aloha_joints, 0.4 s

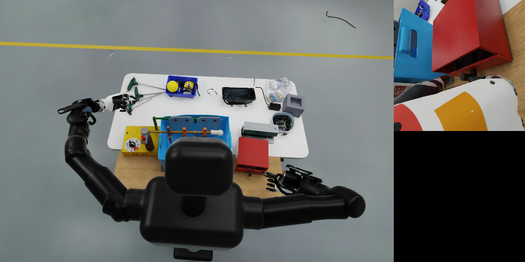R joints 48 -78 -4 116 29 -39 -15, 270 -343 122, 72 49 -49, -11 -62 -78, 26, tips -40 127 185, -44 175 203, -47 126 145, -65 132 133, -87 137 128. L joints -75 48 5 -35 -10 -46 17, 532 320 336, 26 -97 0, 82 22 -53, 31, tips 36 105 197, 39 171 208, 41 119 149, 61 124 139, 84 127 136. Camera -169 -10 1284, 50 2 -87, 6 -100 2
[-1.301, 0.840, 0.094, -0.617, -0.182, -0.804, 0.293, 0.31, 0.036, 0.105, 0.197, 0.039, 0.171, 0.208, 0.041, 0.119, 0.149, 0.061, 0.124, 0.139, 0.084, 0.127, 0.136, 0.835, -1.367, -0.064, 2.020, 0.508, -0.678, -0.268, 0.27, -0.040, 0.127, 0.185, -0.044, 0.175, 0.203, -0.047, 0.126, 0.145, -0.065, 0.132, 0.133, -0.087, 0.137, 0.128]

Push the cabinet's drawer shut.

[-1.301, 0.840, 0.094, -0.617, -0.182, -0.804, 0.293, 0.36, 0.036, 0.105, 0.197, 0.039, 0.170, 0.208, 0.041, 0.119, 0.149, 0.061, 0.124, 0.139, 0.084, 0.127, 0.136, 0.857, -1.672, -0.067, 2.123, 0.455, -0.326, -0.251, 0.46, -0.041, 0.124, 0.186, -0.043, 0.180, 0.203, -0.047, 0.126, 0.145, -0.065, 0.132, 0.133, -0.087, 0.137, 0.128]
